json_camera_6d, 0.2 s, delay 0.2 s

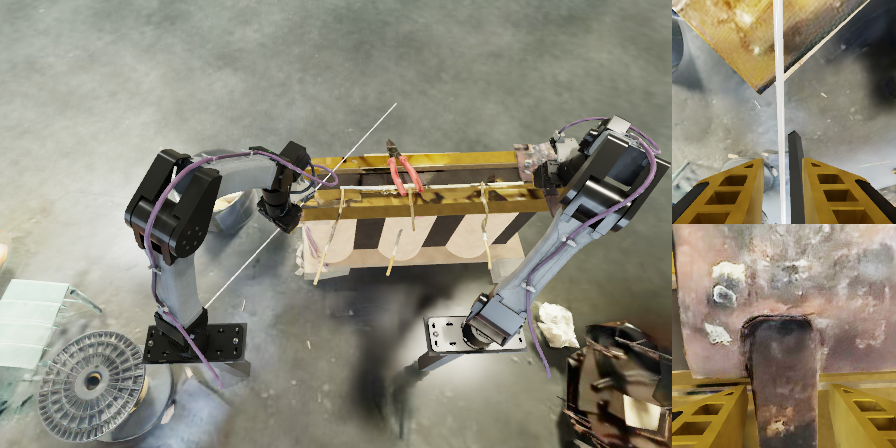R 560 -111 1004, -1 16 99, 100 0 1, 47. L -130 -1 949, -1 45 89, 79 55 -27, 20. Camera 854, 1 -45 -89
{"right": {"position": [0.560, -0.111, 1.004], "rotation": [-0.003, -0.988, 0.156, 1.000, -0.001, 0.010], "gripper": 0.047}, "left": {"position": [-0.130, -0.001, 0.949], "rotation": [0.612, -0.702, 0.364, 0.791, 0.549, -0.271], "gripper": 0.020}}

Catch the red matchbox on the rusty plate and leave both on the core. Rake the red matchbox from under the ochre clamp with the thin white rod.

{"right": {"position": [0.559, -0.116, 0.986], "rotation": [0.000, -0.986, 0.164, 1.000, 0.002, 0.014], "gripper": 0.000}, "left": {"position": [-0.155, -0.011, 0.931], "rotation": [0.656, -0.671, 0.346, 0.755, 0.582, -0.301], "gripper": 0.000}}
